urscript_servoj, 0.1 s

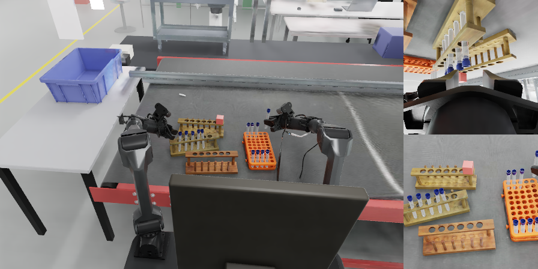R joints -9 115 -80 -90 -50 64, 526 -212 148, 65 67 -35, -72 70 0, 11. L joints 15 102 -72 -63 52 101, 448 246 156, 55 -59 -58, 76 65 6, 36. Camera -548 135 927, 78 -2 -63, -2 -100 0
servoj([-0.1656, 1.9989, -1.3881, -1.5748, -0.8691, 1.1218]) # right
rq_move(221) # right
servoj([0.2580, 1.7806, -1.2587, -1.1070, 0.9066, 1.7577]) # left
rq_move(143) # left

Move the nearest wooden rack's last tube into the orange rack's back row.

servoj([-0.1580, 2.0425, -1.3828, -1.4835, -0.8663, 1.0378]) # right
rq_move(255) # right
servoj([0.2664, 1.8288, -1.2277, -1.1612, 0.9365, 1.8233]) # left
rq_move(141) # left
